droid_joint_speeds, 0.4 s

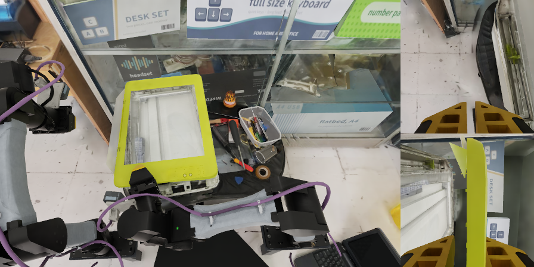R joints 91 108 76 12 72 -70, 147 152 255, 94 31 -11, 10 3 99, 15. L joints 13 77 97 -83 6 12, 275 352 309, 47 -1 -88, -2 -100 0, 3. Camera -113 -7 852, 53 -1 -85, -4 -100 -1

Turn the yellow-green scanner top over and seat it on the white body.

[0.00, 0.02, -0.02, 0.03, 0.01, 0.02, 1.00, 0.00, 0.00, 0.00, 0.00, 0.00, 0.00, 0.98]
